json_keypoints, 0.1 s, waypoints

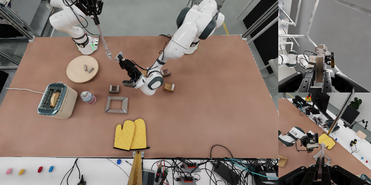R 309 -187 549, 71 27 -64, 59 -72 35, 8. L 410 -94 406, -34 -58 74, 38 63 67, 18. Camera 828 28 931, -35 -1 -94, 0 100 -1
{"right": {"points": [223.1, -219.6, 626.7, 300.5, -176.8, 544.4, 317.1, -196.9, 554.3]}, "left": {"points": [451.1, -24.6, 317.7, 416.9, -82.1, 419.1, 402.6, -105.9, 393.8]}}

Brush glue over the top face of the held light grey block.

{"right": {"points": [223.9, -217.5, 626.8, 302.9, -178.2, 544.8, 314.8, -192.6, 551.9]}, "left": {"points": [451.4, -24.5, 317.7, 413.7, -87.4, 413.3, 406.1, -100.4, 399.5]}}
